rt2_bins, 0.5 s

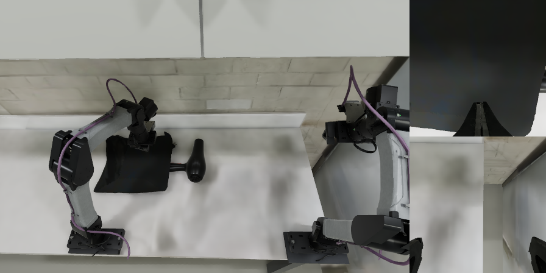R 275 -440 313, 46 0 -89, 2 -100 1, 90. L 333 248 125, 0 0 -100, -4 -100 0, 0. Camera -173 -25 952, 57 3 -82, 2 -100 -2

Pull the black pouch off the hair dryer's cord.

0 128 128 128 128 128 128 0 132 86 127 128 128 128 255
